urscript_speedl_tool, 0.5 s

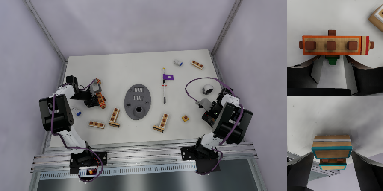R 432 956 373, 1 100 0, 64 -1 77, 91. L -306 936 510, 65 71 28, 41 -1 -91, 46. Camera 974, -1 86 51, 100 1 0

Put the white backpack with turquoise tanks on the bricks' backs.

speedl(in_tool([0.000, 0.000, 0.000, 0.00, 0.00, 0.00]), a=5) # right
rq_move(8) # right
speedl(in_tool([0.003, 0.000, 0.000, 0.01, 0.00, 0.00]), a=5) # left
rq_move(130) # left
